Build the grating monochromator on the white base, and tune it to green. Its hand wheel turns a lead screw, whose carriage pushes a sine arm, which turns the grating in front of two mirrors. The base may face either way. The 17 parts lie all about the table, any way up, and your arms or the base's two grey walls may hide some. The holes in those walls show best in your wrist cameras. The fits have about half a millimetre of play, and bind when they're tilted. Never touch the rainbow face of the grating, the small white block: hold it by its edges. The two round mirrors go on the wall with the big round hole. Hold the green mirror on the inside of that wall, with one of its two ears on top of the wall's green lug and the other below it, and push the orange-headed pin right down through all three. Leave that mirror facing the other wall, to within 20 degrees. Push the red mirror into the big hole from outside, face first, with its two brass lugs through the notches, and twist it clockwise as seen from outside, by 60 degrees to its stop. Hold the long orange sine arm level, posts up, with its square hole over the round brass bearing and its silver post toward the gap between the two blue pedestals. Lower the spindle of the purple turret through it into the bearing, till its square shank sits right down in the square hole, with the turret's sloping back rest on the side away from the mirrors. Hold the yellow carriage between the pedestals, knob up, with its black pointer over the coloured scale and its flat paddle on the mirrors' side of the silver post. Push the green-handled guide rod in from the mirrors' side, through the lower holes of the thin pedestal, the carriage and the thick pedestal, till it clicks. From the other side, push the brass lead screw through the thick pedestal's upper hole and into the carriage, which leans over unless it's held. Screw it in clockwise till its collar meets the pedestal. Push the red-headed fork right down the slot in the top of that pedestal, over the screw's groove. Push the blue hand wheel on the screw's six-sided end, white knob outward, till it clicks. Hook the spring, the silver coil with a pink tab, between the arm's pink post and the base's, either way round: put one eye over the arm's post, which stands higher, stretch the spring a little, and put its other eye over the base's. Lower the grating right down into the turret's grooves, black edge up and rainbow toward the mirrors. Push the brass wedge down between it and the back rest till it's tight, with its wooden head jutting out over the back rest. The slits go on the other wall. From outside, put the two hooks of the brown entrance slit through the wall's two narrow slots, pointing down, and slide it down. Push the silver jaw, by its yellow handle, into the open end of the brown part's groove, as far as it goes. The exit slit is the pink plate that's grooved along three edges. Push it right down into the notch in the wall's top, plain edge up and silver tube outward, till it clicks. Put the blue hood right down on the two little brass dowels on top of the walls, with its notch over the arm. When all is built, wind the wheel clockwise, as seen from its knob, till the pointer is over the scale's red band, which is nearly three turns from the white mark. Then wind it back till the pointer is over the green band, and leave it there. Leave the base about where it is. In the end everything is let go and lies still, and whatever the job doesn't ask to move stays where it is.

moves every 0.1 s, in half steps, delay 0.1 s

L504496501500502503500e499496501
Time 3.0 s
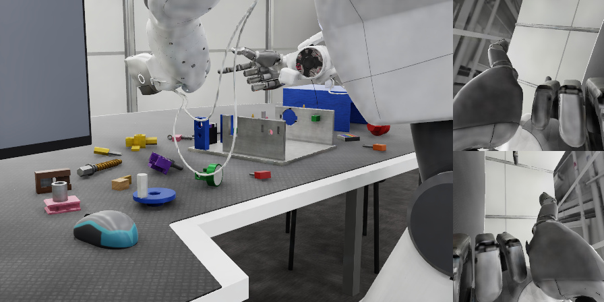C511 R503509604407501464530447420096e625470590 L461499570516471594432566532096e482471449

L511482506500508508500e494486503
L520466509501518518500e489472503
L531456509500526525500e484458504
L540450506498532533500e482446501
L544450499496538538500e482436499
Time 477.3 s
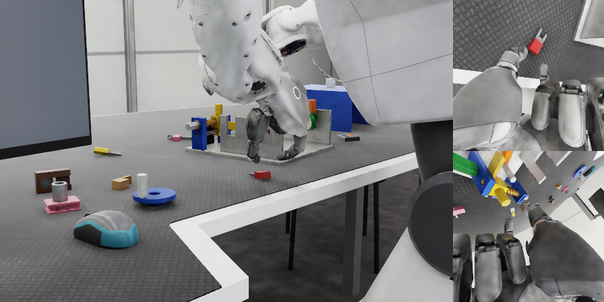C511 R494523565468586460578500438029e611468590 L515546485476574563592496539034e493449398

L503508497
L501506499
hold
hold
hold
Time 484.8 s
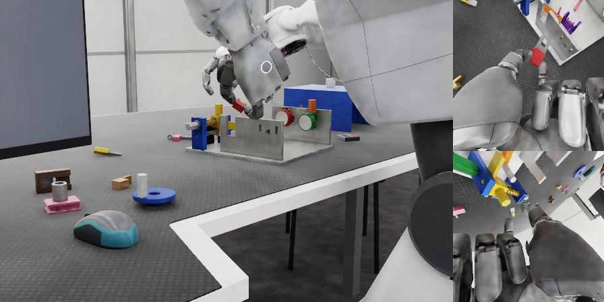C511 R494523565468586460578500438030e611468590 L504524506487548587584552484018e490447403

L493492516504516516490
L489490520506522523490
L493492516504516516490
L491494514504516516490
L487494521506522523490
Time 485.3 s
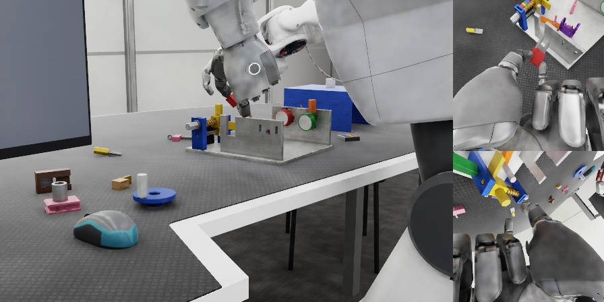C511 R494523565468586460578500438030e611468590 L501522511494542591571566474018e488447405

L493496516503514514490
L494496514503514514490
L489496520506522523490
L493498513504516516490
L494498514504516516490
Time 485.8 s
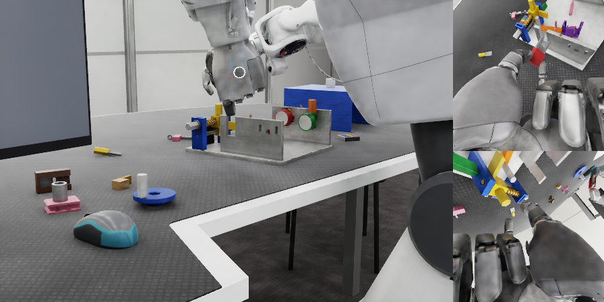C511 R494523565468586460578500438030e611468590 L499520515503538593553578467018e486447409

L489498523506522523490
L493498516503514514490e489486520
L494498514503514514490e489484520
L489496523507522524490
L494498514504514516490
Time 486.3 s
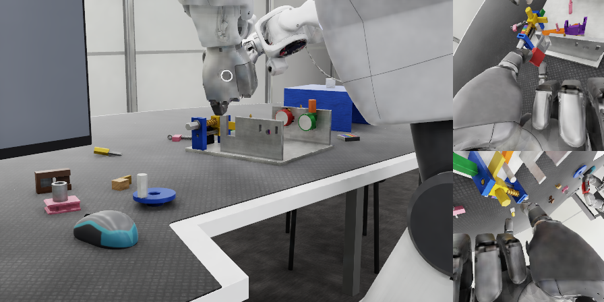C511 R494523565468586460578500438030e611468590 L496520520513535593530588463018e483445414

L494498514503514517490
L489498520504522524490
L487500524506526525490
L489500525504524527490e487480532
L490500524506524528490e487478535
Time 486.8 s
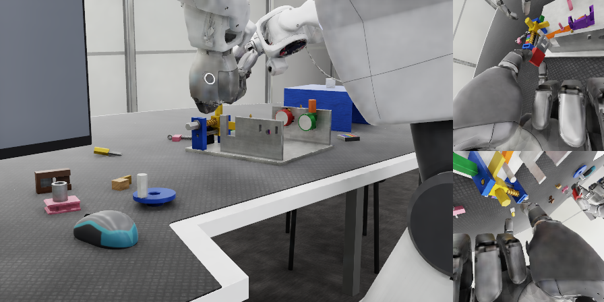C511 R494523565468586460578500438030e611468590 L494520525522535591507593463018e481444418

L489496525507526530490
L489498525506524528490
L490500524504524527490
L490500524506524528490
L491500523504524530490
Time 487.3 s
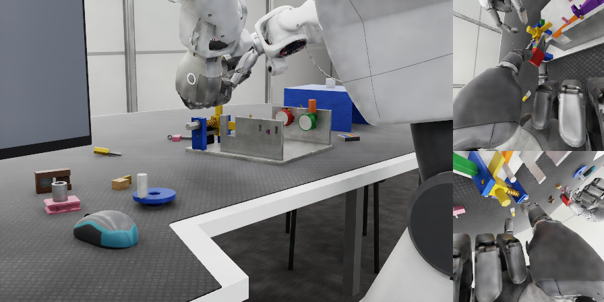C511 R494523565468586460578500438030e611468590 L492520531532537587474592470018e478440427

L491502523504524530490
L491502523506524528490
L491502523504524527490
L491502523503524528490
L494502523504524530490
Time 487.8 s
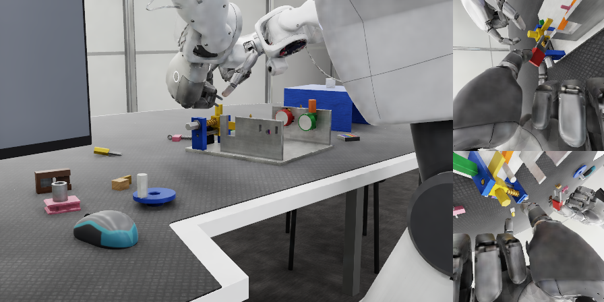C511 R494523565468586460578500438030e611468590 L489521537540544580444581483018e477437435

L496502521504524530490
L494502520504524530490
L493502521506524528490
L494502520506524528490
L496502518504524530490
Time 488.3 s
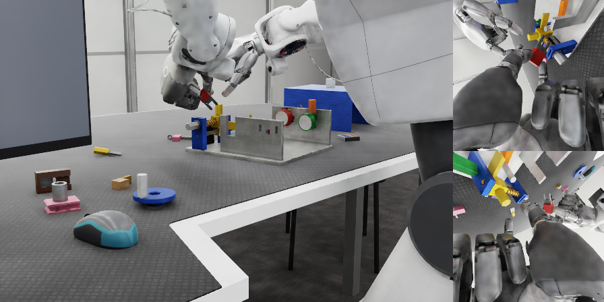C511 R494523565468586460578500438030e611468590 L488523542545552573422563502018e477435444

L494502520503522531490e503484540
L494502520504522530490
L496500518504524530490
L496500516503522528490
L496500510501512516490
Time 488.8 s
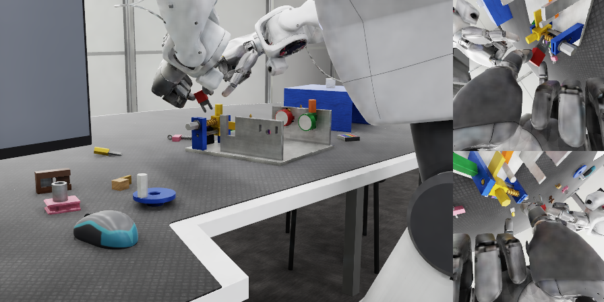C511 R494523565468586460578500438030e611468590 L487524546544563565411539522018e477432452

L497498508503512517490
L497498511501518524490
L496498510501514518490
L497496508503512517490
L497496508503514520490
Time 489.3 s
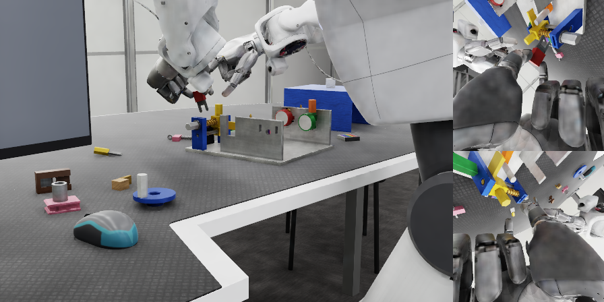C511 R494523565468586460578500438030e611468590 L486524548540569560409523535018e479430458

L497494511501516518490
L496494510503518523490
L497492511503522528490
L497498508501514518490
L499504504501506510490
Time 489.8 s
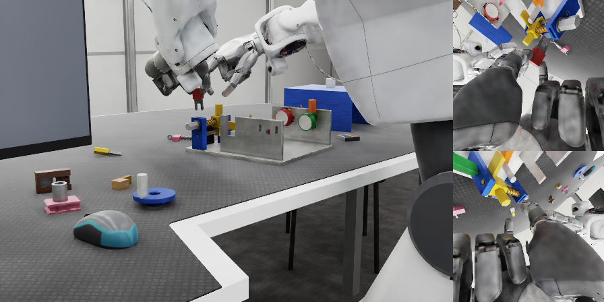C511 R494523565468586460578500438030e611468590 L485523550535576555413504550018e480427463

L499508501500504506490
L500506503501504504490e496514493
L500508503501504504490e494516491
L497508500500502506490
L499506501
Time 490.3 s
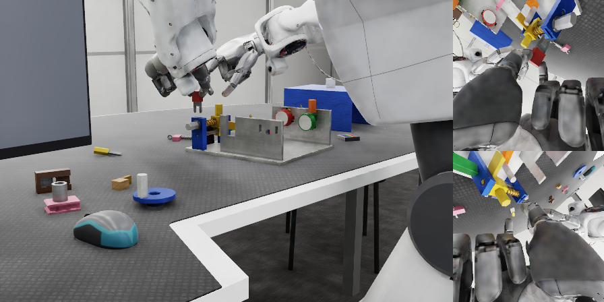C511 R494523565468586460578500438030e611468590 L484525551533577554416498554018e480429464

hold
hold
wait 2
L501502501500502500490
L504504501
L507506501
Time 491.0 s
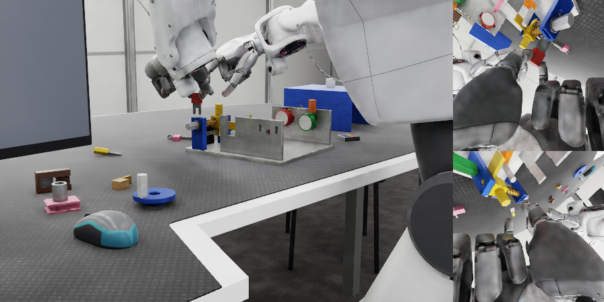C511 R494523565468586460578500438030e611468590 L484526551533578554416498554018e480430464

L504504501
Le497506494
Le496506493
hold
hold
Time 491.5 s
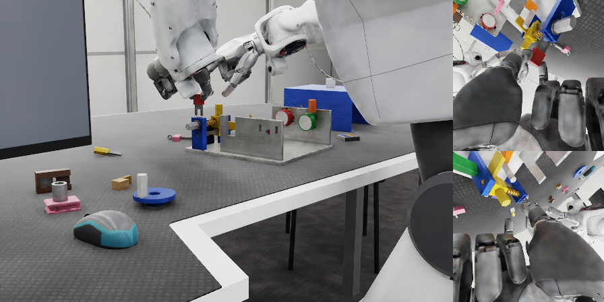C511 R494523565468586460578500438030e611468590 L485527551533578554416498555018e480431464

hold
L499502499501502501490
hold
L499504499
L499506499
L500506500
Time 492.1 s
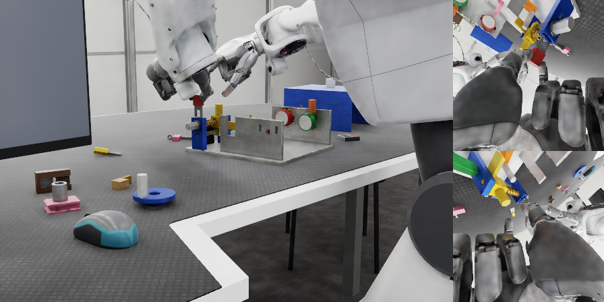C511 R494523565468586460578500438030e611468590 L485527551533578554417497555018e480431464

L500506500e494516486
L501508499e493518484
L499508499
L499510499
L499510499
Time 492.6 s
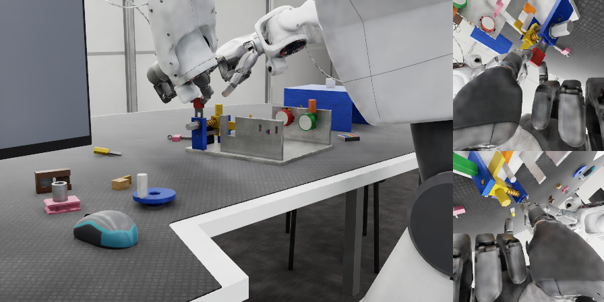C511 R494523565468586460578500438030e611468590 L485529551533577554417497555018e479434462

L499510499
L500510500
L500510500e494518489
L500510500e494520486
L500506497
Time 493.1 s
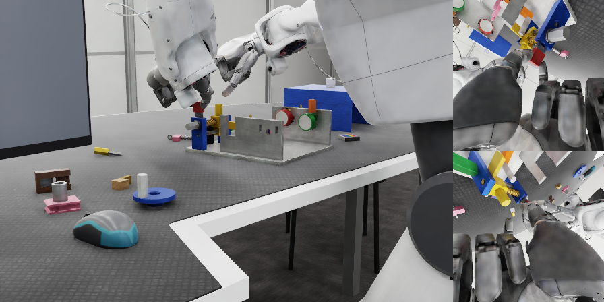C511 R494523565468586460578500438030e611468590 L485531551533578554417497555018e479437462

L499506499
L500508500
L500510500
L499508499
L499506499e497516486
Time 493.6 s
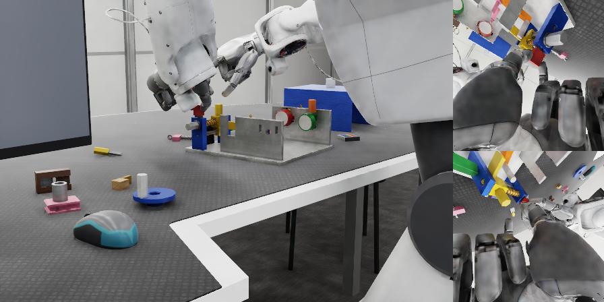C511 R494523565468586460578500438030e611468590 L485533551533577554417497555018e478439461

L500506500e496516484
L499506499
L499506499
L501504499
hold
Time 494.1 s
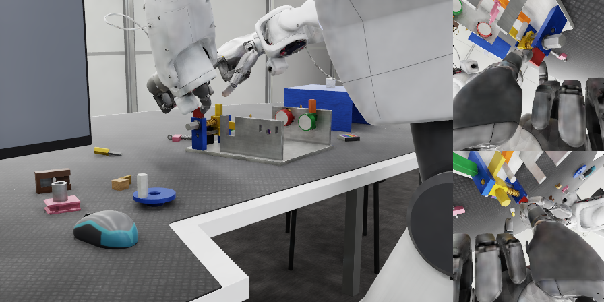C511 R494523565468586460578500438030e611468590 L485534551533577554417497555018e478441460

hold
hold
L499502499500500500540
L499502499500500500540
L500500500500500500540
L500498500500500500530
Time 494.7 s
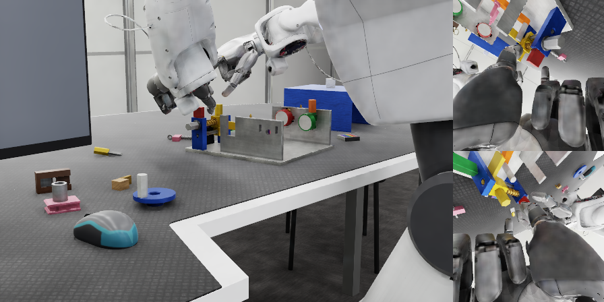C511 R494523565468586460578500438030e611468590 L485534551533577554417497555054e478441460

L500500500500500500520
L500500500500500500508
hold
hold
hold
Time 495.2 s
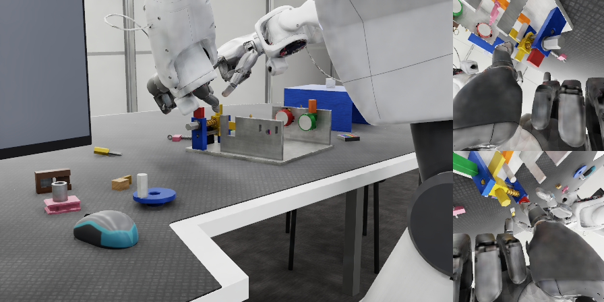C511 R494523565468586460578500438030e611468590 L485534551533577554417497555078e478441459

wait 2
L499488499
L497476497
L494472497
L496472496
L496472496e497488475
L496472496e496492473
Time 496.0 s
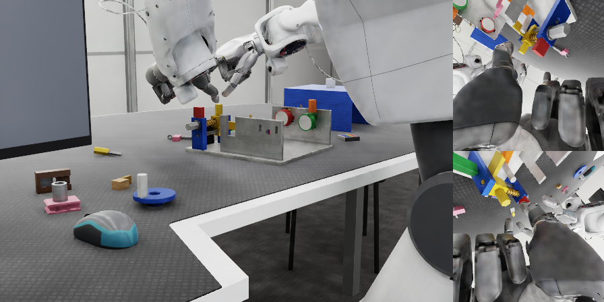C511 R494523565468586460578500438030e611468590 L485528550533577554417497555078e478437457

L496478496
L496478499
L497476497
L497472497
L496472496
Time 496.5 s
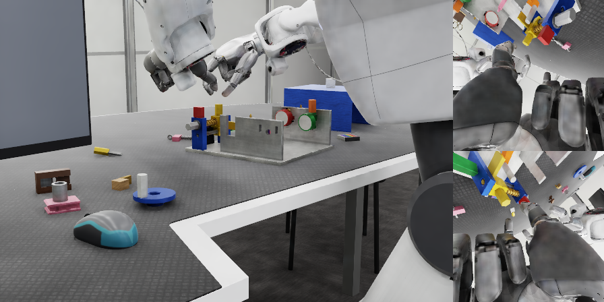C511 R494523565468586460578500438030e611468590 L484522549533577554417497555078e477434452

L496472496
L496472496
L497478497e500496480
L497478497e499496479
L496476496
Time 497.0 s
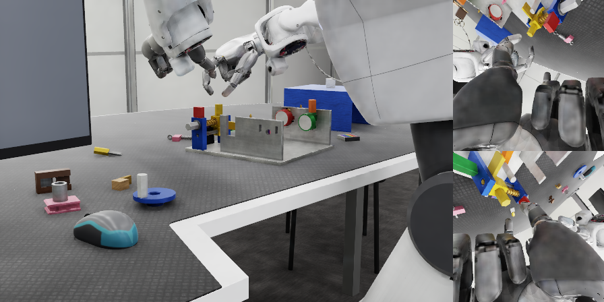C511 R494523565468586460578500438030e611468590 L483515548533577554417497555078e477430447

L494472497
L496472496
L496472496
L496472496
L497480497
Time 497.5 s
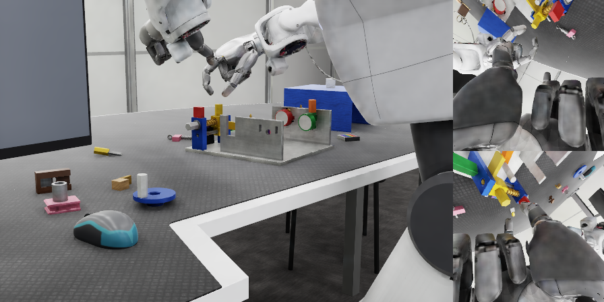C511 R494523565468586460578500438030e611468590 L483508547533577554417497555078e478427443

L497478497
L497474497
L496472496
L496472496
L496472496
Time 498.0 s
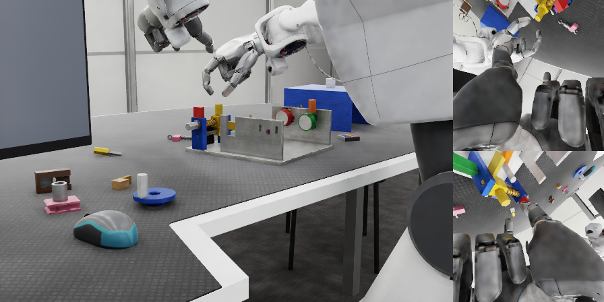C511 R494523565468586460578500438030e611468590 L482501546533577554417497555078e479424439

L497472497
L497480497
L499490499
hold
hold
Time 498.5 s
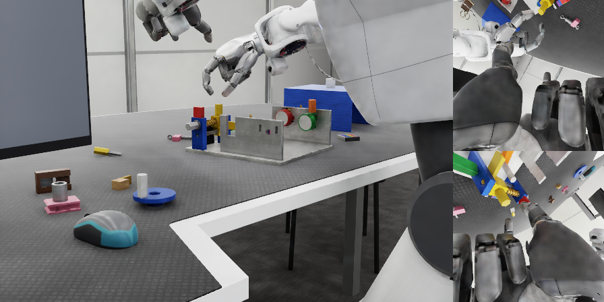C511 R494523565468586460578500438030e611468590 L482497546533577554417497555078e480421436

hold
L501506499499500499500e500500503
L507522493493498493500e500496511
L516544484484494490500e500492523
L523564475477490486500e501488535
L526580463472488483500e503484545
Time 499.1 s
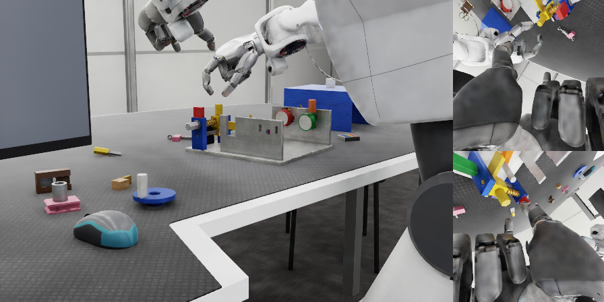C511 R494523565468586460578500438030e611468590 L484503543536580549415507552078e480420440

L526592449465484484500e505482554
L523600432459478484500e510480561
L517602412453474484500e514480565
L510596394449472489500e518480569
L499586380448468496500e522480571
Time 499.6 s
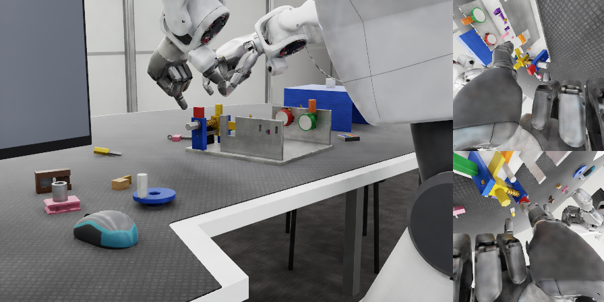C511 R494523565468586460578500438030e611468590 L489528525541587525410535525078e483415455

L488572368448466501500e527482572
L478554359448464504500e532484572
L468536357449462511500e535486569
L461516361453462515500e537490565
L459498368456462518500e538492561
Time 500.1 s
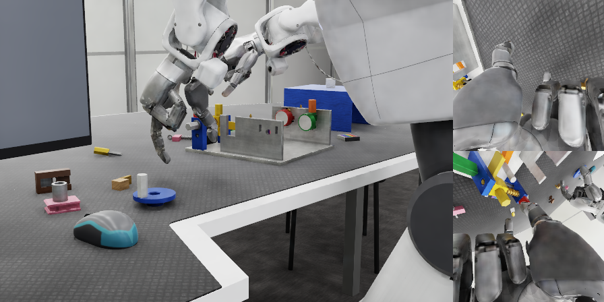C511 R494523565468586460578500438030e611468590 L484543489535594495409532475078e490411473

L459482380462466521500e538492555
L461472395467470521500e535494547
L464468415473474521500e532496538
L471468433479478518500e528498531
L478474452486484514500e521498524
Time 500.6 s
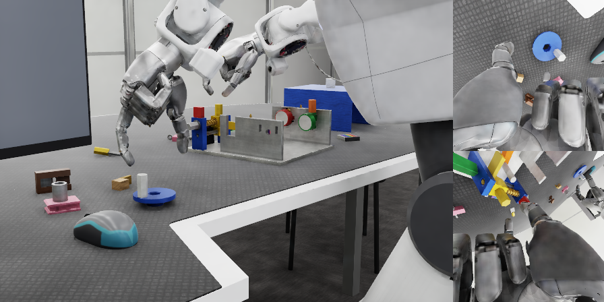C511 R494523565468586460578500438030e611468590 L474538462522594474418503442078e499410485

L487484473491492508500e513500513
L497494492e504500504
hold
hold
hold
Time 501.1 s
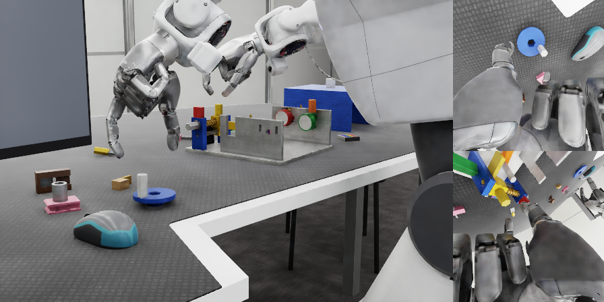C511 R494523565468586460578500438030e611468590 L472535457519593470422496438078e501410488

hold
L499516501e492516503
L499548501e477546508
L501554499e477552508
L503528497e489526506
L500506500
hold
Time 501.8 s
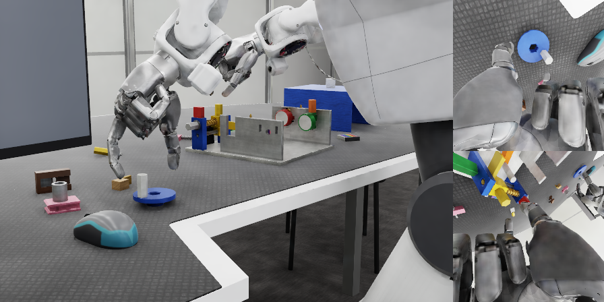C511 R494523565468586460578500438030e611468590 L472543457519593469422496438078e498417489

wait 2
L501508499
L504514496
L506516494501500501500
L504514496
L503512497
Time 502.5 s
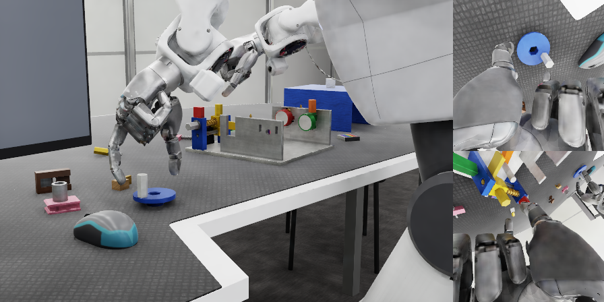C511 R494523565468586460578500438030e611468590 L472545456518594470422496438079e497420489

L503510497
L503510497e489506491
L503510497e489506491
L503508497
L503508497
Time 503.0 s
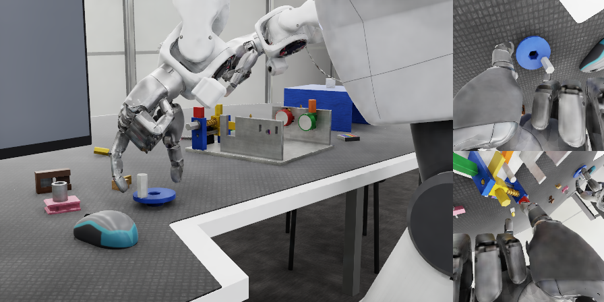C511 R494523565468586460578500438030e611468590 L473548456518594470422496438079e495422488

L501506499
L501506499
L501506499
L503508497
L501508499
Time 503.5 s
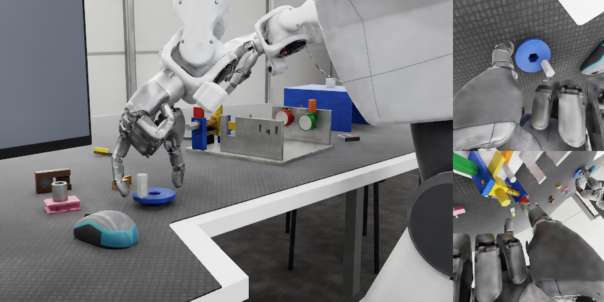C511 R494523565468586460578500438030e611468590 L474550455518594470422496438079e494424488

L501508499
L501508499
L503508497
L503508497
L501504499
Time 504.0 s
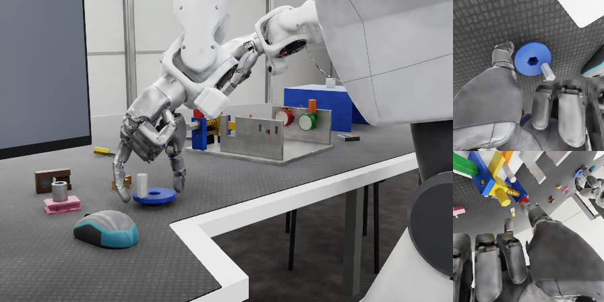C511 R494523565468586460578500438030e611468590 L474552454518594470422496438079e494426488

hold
hold
hold
L500500500501498501472
L500500500501498501472
L500500500501500499488
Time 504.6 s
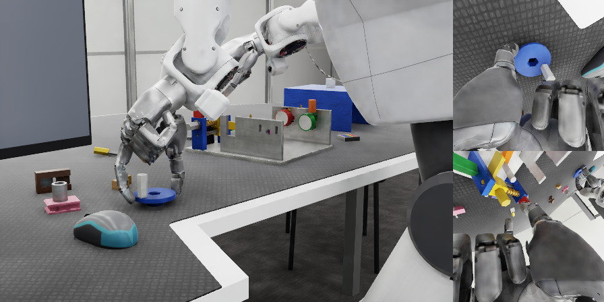C511 R494523565468586460578500438030e611468590 L474552454518594471422495438063e493426488

L500500500500500500493
L500500500500500500493
L500500500500500500493
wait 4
R494496500506498500500 L500488500
R489492497514496500500 L500476503
R486492494517494500500 L499472504
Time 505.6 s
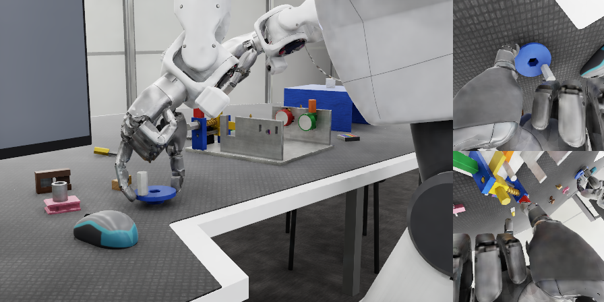C511 R493522565468588464579503439030e609467590 L474550455518594471422496438062e494424487

R490494496510496499500 L499482501
R490494496510496499500 L500486511504500496490
R489494494513494499500 L500486520509500492490
R489492494514494500500 L499484524511498492490
R487492496514496500500 L499484524510498490490
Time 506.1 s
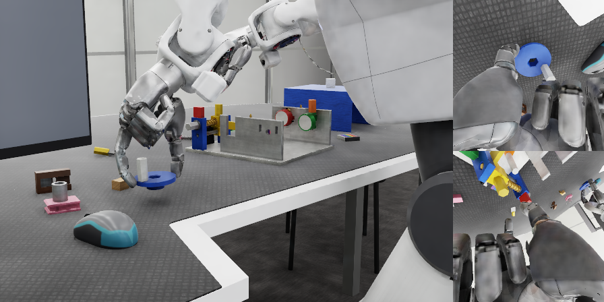C511 R490520563470591472582509443030e606465590 L474546457522594475422502437062e495418486

R490494496511496500500 L500488520507500493490
R490494496511496500500 L499492521509500494490
R490494496513496499500 L500494525510498490490
R489492494513494499500 L500494528511498489490
R489492494513494499500 L500494528513500490490
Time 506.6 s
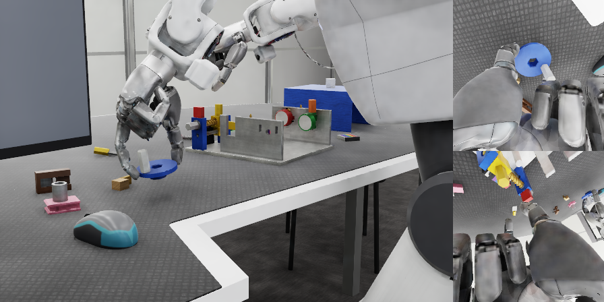C511 R487519562472594481584515448030e602463589 L474543463530594483423513437062e495413482

R489492497513496499500 L500494528511500492490
R493496499508498500500 L500496517506498494490
R493496496508498500500 L500498517506498494490
R490494496511496500500 L500498525510498490490
R489492494513494499500 L498498530513500490490
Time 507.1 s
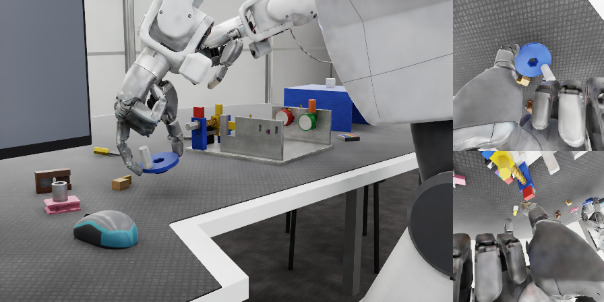C511 R485518561473596490586520453030e599461589 L474542469538592491426524438062e494411479

R489492497513496499500 L500496528511500492490
R487492496513496499500 L500496528510498490490
R489494494513494499500 L500498528511498489490
R489494494514494500500 L500498528511500489490
R489492497514496500500 L500498528510500490490
